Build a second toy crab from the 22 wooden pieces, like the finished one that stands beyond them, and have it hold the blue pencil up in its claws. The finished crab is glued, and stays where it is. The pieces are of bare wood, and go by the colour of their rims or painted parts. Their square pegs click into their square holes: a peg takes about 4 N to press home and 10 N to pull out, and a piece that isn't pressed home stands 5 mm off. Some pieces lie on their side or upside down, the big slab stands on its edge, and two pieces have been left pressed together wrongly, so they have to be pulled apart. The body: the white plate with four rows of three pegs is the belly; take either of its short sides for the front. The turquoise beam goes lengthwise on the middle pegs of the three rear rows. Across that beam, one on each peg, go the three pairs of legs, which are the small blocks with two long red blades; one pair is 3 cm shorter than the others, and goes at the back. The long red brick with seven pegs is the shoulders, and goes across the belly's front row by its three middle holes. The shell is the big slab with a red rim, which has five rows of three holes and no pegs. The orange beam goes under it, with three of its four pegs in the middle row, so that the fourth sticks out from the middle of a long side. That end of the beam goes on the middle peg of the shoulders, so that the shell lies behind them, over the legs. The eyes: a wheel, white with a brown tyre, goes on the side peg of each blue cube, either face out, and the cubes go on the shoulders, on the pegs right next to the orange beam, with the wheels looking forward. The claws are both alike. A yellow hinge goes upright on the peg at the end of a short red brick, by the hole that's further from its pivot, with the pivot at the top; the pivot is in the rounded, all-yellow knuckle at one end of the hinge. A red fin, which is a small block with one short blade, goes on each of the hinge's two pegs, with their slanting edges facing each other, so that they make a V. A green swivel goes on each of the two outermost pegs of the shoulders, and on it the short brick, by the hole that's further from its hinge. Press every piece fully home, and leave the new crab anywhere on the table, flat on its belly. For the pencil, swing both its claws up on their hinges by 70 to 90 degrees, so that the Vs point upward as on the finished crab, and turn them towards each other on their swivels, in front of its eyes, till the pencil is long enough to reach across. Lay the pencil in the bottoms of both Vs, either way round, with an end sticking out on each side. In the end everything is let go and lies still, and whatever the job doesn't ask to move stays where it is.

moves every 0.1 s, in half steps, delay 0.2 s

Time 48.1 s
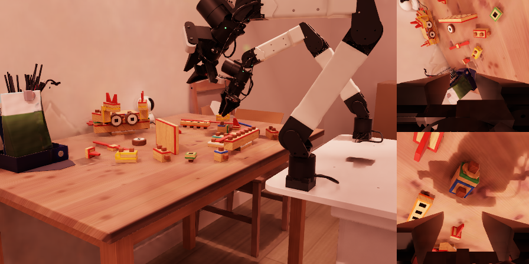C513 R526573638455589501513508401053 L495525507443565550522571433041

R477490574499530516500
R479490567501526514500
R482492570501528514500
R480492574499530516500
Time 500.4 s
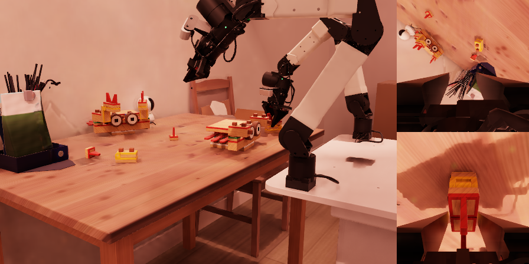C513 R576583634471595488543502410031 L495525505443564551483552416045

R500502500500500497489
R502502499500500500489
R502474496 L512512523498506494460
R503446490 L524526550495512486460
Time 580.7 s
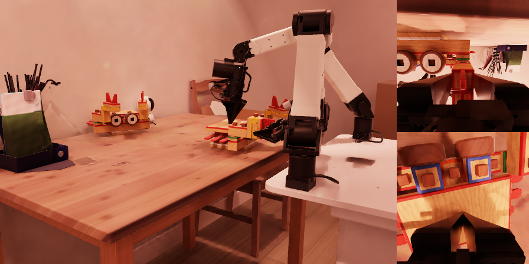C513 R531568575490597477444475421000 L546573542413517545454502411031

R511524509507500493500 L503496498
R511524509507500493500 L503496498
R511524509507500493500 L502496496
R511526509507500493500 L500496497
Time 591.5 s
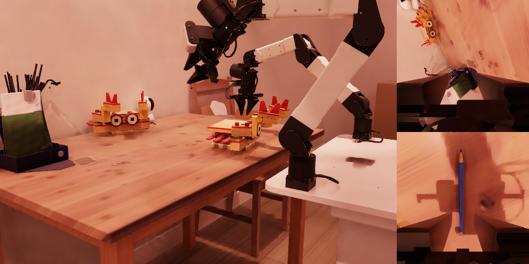C513 R552577669494599512412500452030 L495524506443565550522571433045

R502500503
R502500503
hold
hold
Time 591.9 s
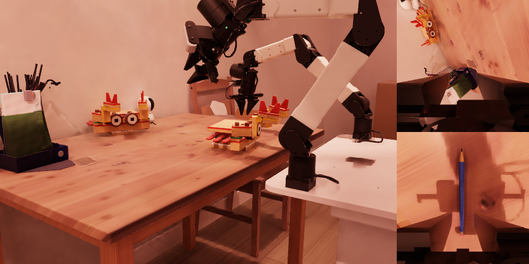C513 R552577669494599512412501452030 L495524506443565550522571433045

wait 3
R491528501
R483550500500502500500
R483546500
R487530499
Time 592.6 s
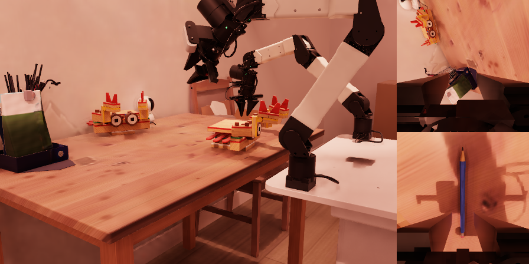C513 R552582670495599512412502452030 L495524506443565550522571433045

R491524504
R494522505
R496518501
R497510502
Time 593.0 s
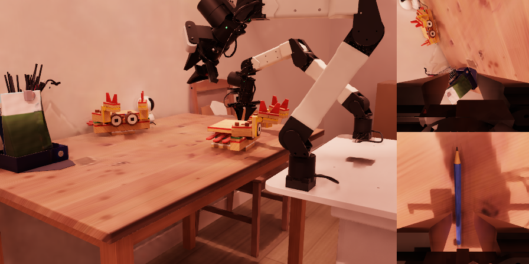C513 R550587670495599512412502452030 L495524506443565550522571433045

R497508502
R498506501
R498504501
R498502501501502502470
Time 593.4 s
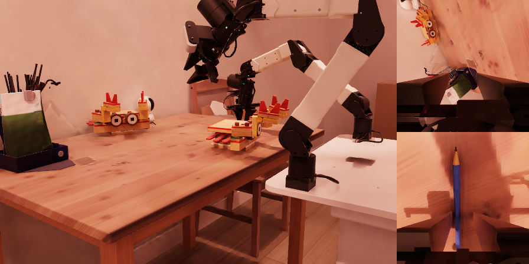C513 R550589670495599512412502452030 L495524506443565550522571433045

R497502500501502502470
R500502500500502500485
R502502499500502500494
R502502499500502500494
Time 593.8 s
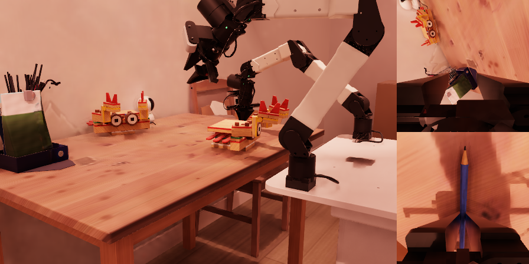C513 R550589670495599513412501452007 L495524506443565550522571433045

R502502499500500500494
R502490499
R502478499
R502466499
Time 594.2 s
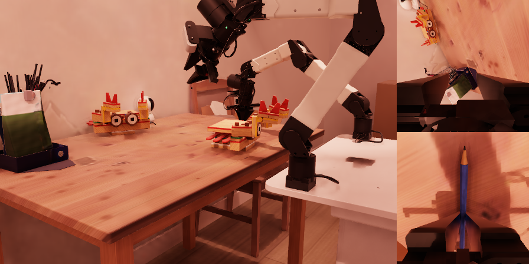C513 R550589670494599513412501453007 L495524506443565550522571433045

R498460501
R497470502
R496482501
R498490501
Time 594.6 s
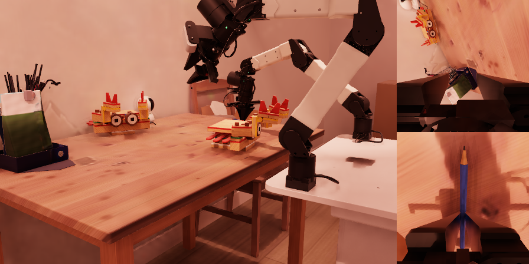C513 R550585670496599512412502453007 L495524506443565550522571433045

R498490501
R496490501
R496490501
R497490502
R498492501
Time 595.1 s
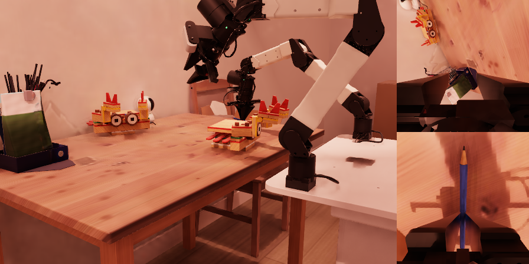C513 R550584670496599512412502453007 L495524506443565550522571433045

hold
hold
hold
hold
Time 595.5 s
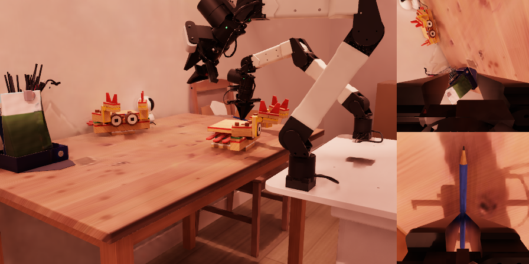C513 R550583670495599513412501453007 L495524506443565550522571433045

R501474487500504500494 L500500500494508505535
R504446475 L500500500487516512535
R502454479500504500494 L501502502488514511521
R503460470500508500494 L500504500489512508500
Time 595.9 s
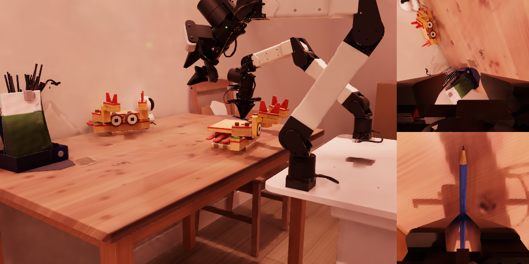C513 R550579668495599513411501454007 L495524506443564551516569430076

R510462456502514499494 L500504500487512509500
R510448446503516500494 L500504500485514511500
R501462464504510502494 L500502497490510507500
R506468464501512502494 L500502497495504504500
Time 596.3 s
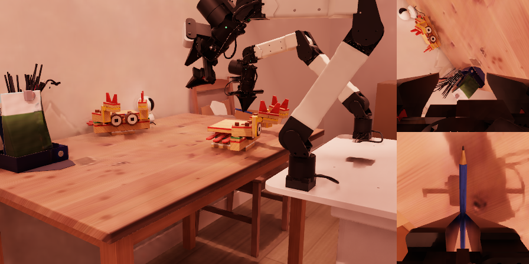C513 R551571662495599514409502458007 L495524506443564551507566425080

R512466455502516499494
R509454441504518502494
R506468456504512502494
R508472460501514502494
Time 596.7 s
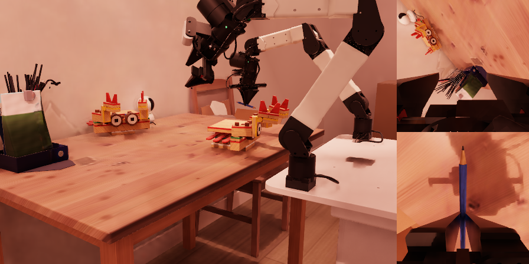C513 R551563654495599516406501465007 L495524506443564551503564423080

R512470452502516503494
R511460437505518504494
R506470456504514502494
R508474457502516503494
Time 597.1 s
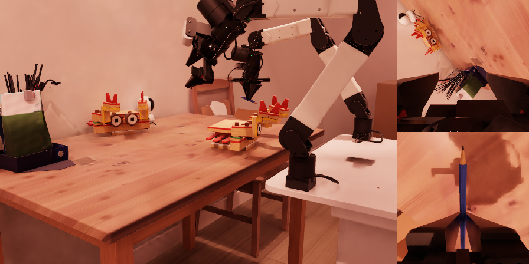C513 R552557644495598518404500472007 L495524506443564551503564423080

R514472448502518503494
R512462435505518506494
R508476457505514504494
R510480459505516504494
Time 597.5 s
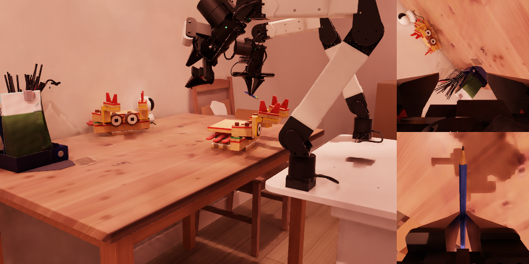C513 R553551633493598520402497481007 L495525506443564551503564423080

R512476449504518505494
R512468432503518508494
R512478455504514505494
R513482456505516506494
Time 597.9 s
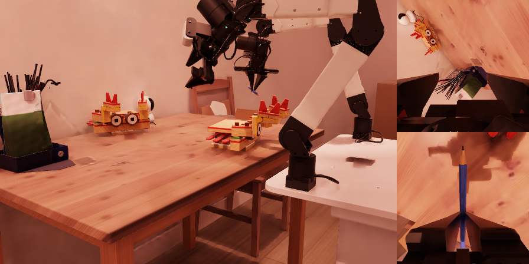C513 R554546623491597523401493489007 L495525506443564551503563423080

R513480446506520508494
R511474433505520511494
R510484456503516508494
R514488458503516508494
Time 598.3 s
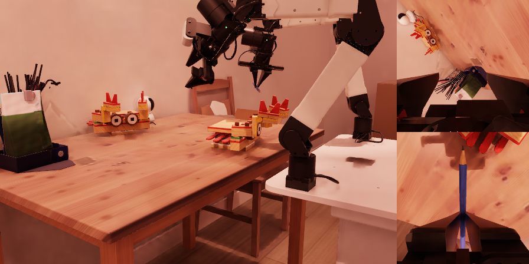C513 R555541610487595526401486499007 L495525506443564551503563423080

R515486445504518509494
R513480429502518513494
R512486455501516509494
R511492457501516509494
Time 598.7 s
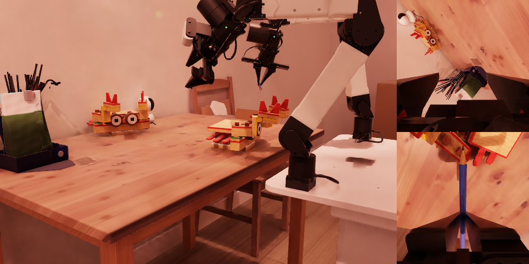C513 R556538600483594528402481506007 L495525506443564551503563423080

R513492446504518512494
R516490429502520516494
R512492455503516510494
R511496457501516512494
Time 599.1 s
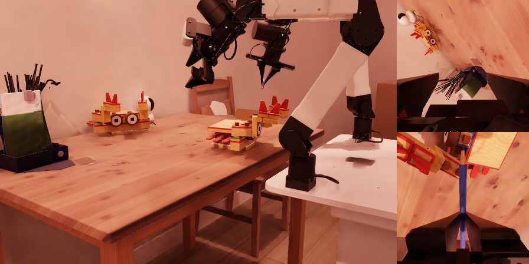C513 R557536588478593530405473514007 L495525506443564551503563423080

R513498446501518514494
R513500429498518518494
R509498454499514513494
R508504457498516514494
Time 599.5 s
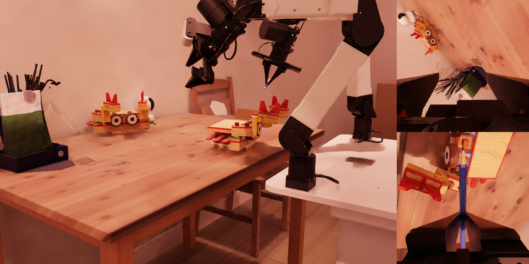C513 R559536577473591531409465522007 L495525506443564551503563423080

R508510453499516516494
R509514447498514514494
R505512459498512514494
R504508478499510508494
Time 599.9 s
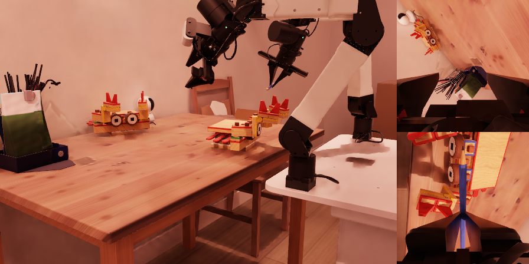C513 R560536566467589532415457530007 L495525506443564551503563423080

R501512487501506504494
R501518492502504503494
R503520490502504503494
R501516492
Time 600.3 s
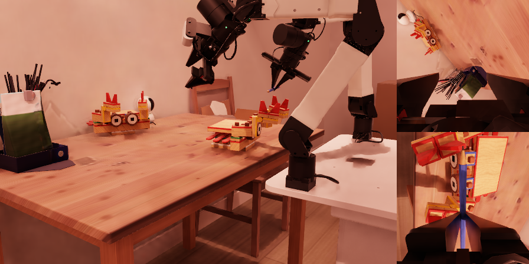C513 R560539561464588532419454535007 L495525506443564551503563423080

R501514494501502502494
R501514494501502502494
R503514493501502502494
R503514493502502503494
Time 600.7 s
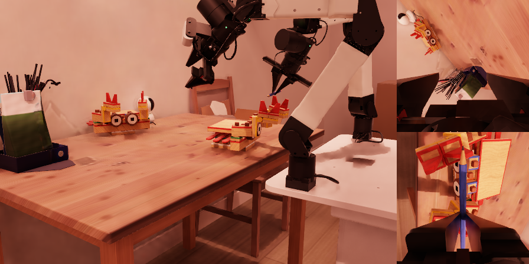C513 R561542559463587532420452536007 L495525506443564551503563423080

R502510496
hold
hold
R502502503
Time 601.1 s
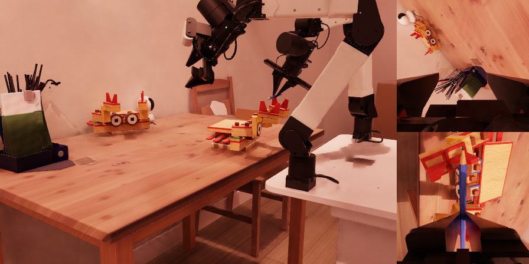C513 R561543557461587532421451537007 L495525506443564551503563423080

R502502503
hold
hold
hold
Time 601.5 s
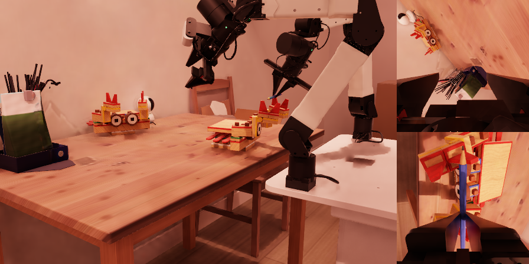C513 R561544558461586533421451537007 L495525506443564551503563423080

hold
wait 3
R500512500
R500526500
R498532497
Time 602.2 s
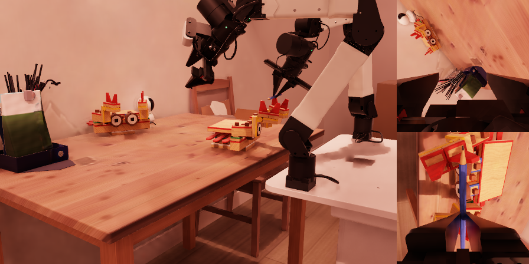C513 R561544558462586533421451536007 L495525506443564551503563423080

R495530496
R495522496
R495514496
R496510498
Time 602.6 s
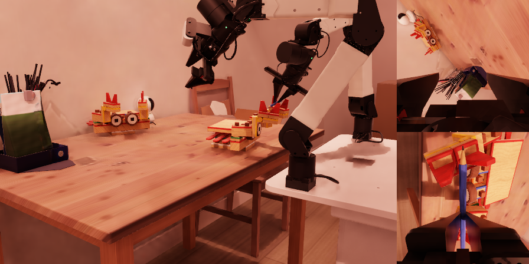C513 R562550558462586534420451536007 L495525506443564551503563423080

R496510498
R496506498
R496502498
R497500500497500500518
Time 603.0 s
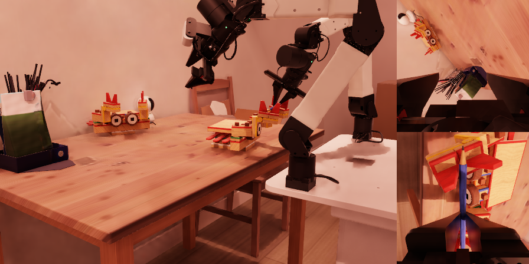C513 R561552558462586534421451536007 L495525506443564551503563423080

R499500498497500500518
R499500498497500500513
hold
hold
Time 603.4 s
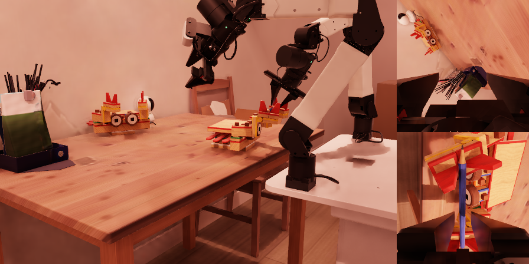C513 R561552558462586533421451537024 L495525506443564551503563423080

hold
hold
R507482493500500500516
R515466487500500500516
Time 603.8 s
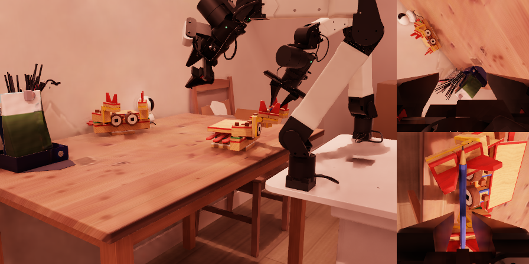C513 R561553558462587533421451537024 L495525506443564551503563423080

R524458482500500500509
R525456484
R525470521498500494540
R525486558495500489540
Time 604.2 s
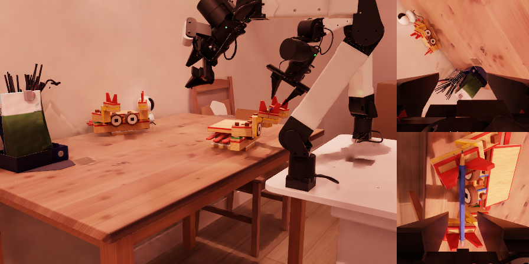C513 R564545554461587531421451537040 L495525506443564551503563423080

R517496547496498491533
R514498544495494494514
R518498556491492494505
R518492569491492494500
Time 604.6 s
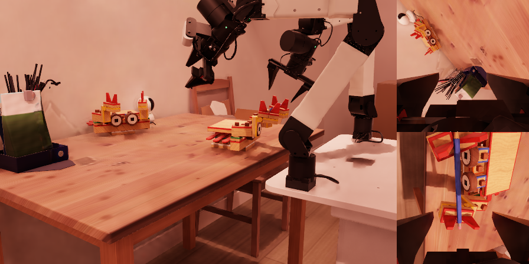C513 R567543562465589529419456539085 L495525506443564551503563423080

R516494567492488499500
R516496567493486500500
R516494567492486503500
R516494567495486504500
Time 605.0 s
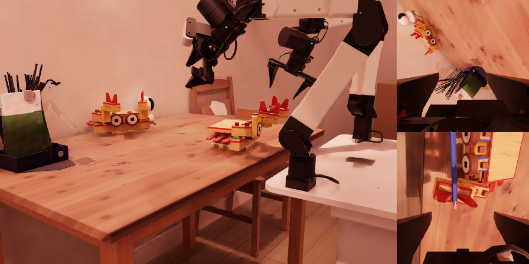C513 R571542576467592522416460538087 L495525506443564551503563423080

R514492567497484507500
R514492567499484508500
R512492568502484513500
R512492568505482514500
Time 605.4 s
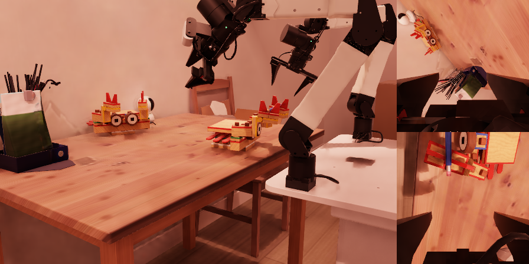C513 R575541592463591516415459534087 L495525506443564551503563423080

R510488569506482515500
R509488570512482516500
R509488570515482517500
R509488570517484517500
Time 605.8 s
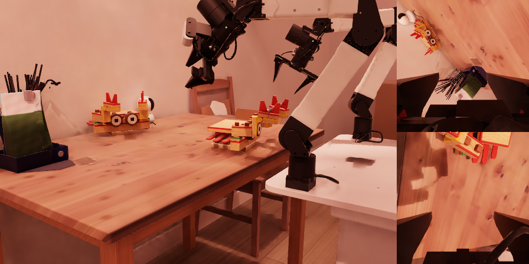C513 R579540604455588515416453527087 L495525506443564551503563423080

R508486569520484518500
R507486564523484515500
R503486555522486514500
R500486544518488512500
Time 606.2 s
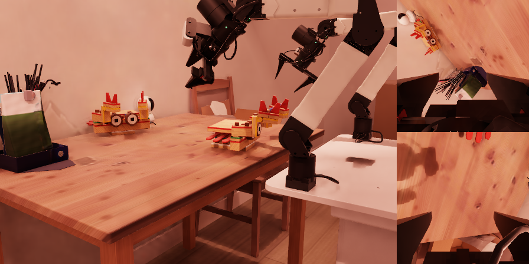C513 R583539618447582519419444516087 L495525506443564551503563423080

R500488537517490510500
R499488530516494508500
R499488523513494508500
R498488521510496507500
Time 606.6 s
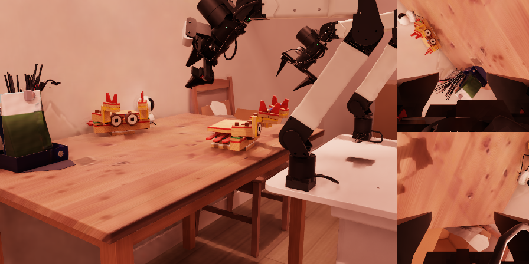C513 R585539626442578524421439505087 L495525506443564551503563423080

R498490518509496506500
R497490517509496506500
R497492517511496505500
R497492520511496505500
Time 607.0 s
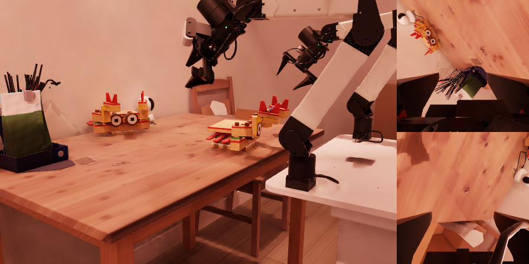C513 R586538630440575526422437501087 L495525506443564551503563423080

R497492512508498504500
R495492506506498505500
R495492504
R495490504
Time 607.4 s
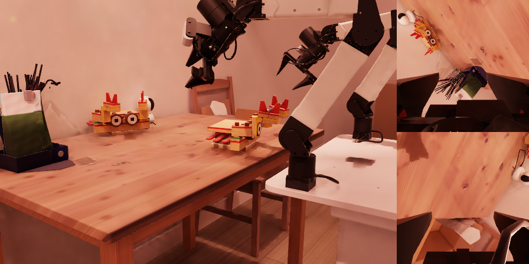C513 R586538631439574528423437498087 L495525506443564551503563423080

R495492504
R495492504
R497494502
R498496501
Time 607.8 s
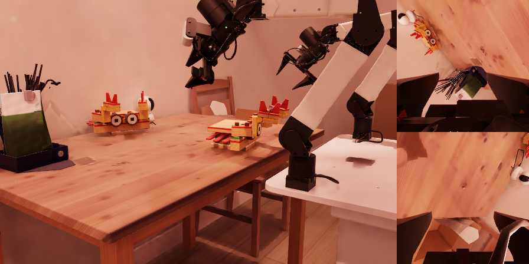C513 R586538632438573528423436498087 L495525506443564551503563423080

hold
hold
hold
hold
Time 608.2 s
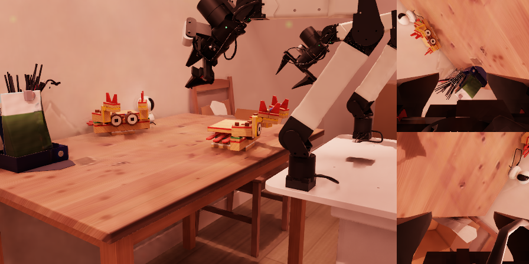C513 R585537632437572529424435497087 L495525506443564551503563423080

hold
hold
hold
hold
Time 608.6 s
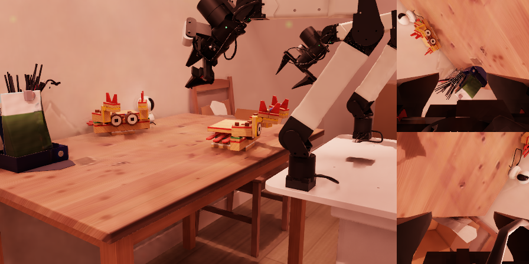C513 R585537632437572529424435497087 L495525506443564551503563423080

hold
hold
hold
hold
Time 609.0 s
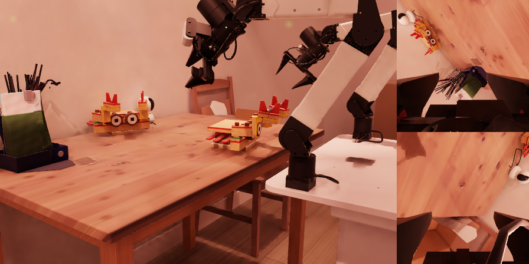C513 R585537632437572529424435497087 L495525506443564551503563423080

hold
hold
hold
hold
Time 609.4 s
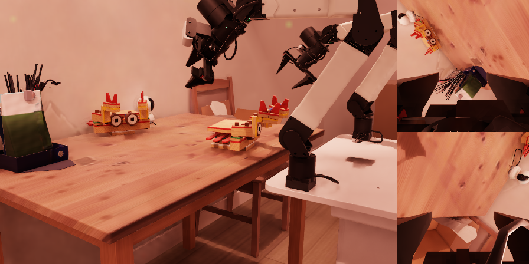C513 R585537632437572529424435497087 L495525506443564551503563423080

done
